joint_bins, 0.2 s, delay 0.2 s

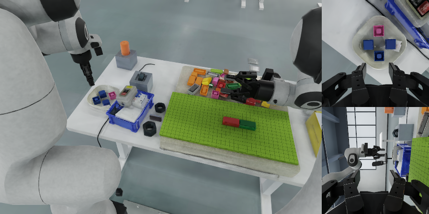R joints 15 30 -27 -123 88 74 -106, 514 -81 166, -1 100 0, 0 0 -100, 54. L joints 16 10 11 -130 -5 140 36, 480 487 94, 1 -2 -100, -77 -64 0, 43. Camera -115 2 679, 65 18 -74, 26 -96 0

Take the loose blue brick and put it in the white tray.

128 128 128 128 128 128 128 163 126 128 130 128 129 128 127 128
